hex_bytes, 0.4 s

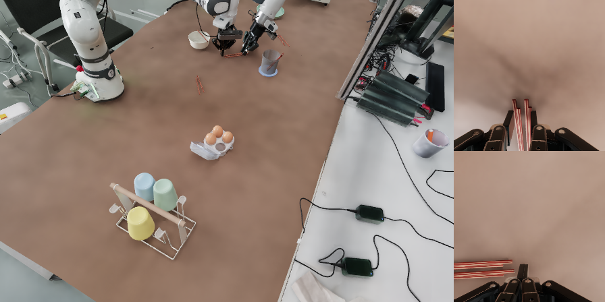R 28 847 1238, -7 100 -3, -94 -8 -32, 0. L 149 856 1279, -42 90 -14, 33 0 -94, 24. Camera 871, 5 82 58, 100 -6 0

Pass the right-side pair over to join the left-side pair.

7FE7F781D83A7EF7FDFFF7F67F67DB800800800D12
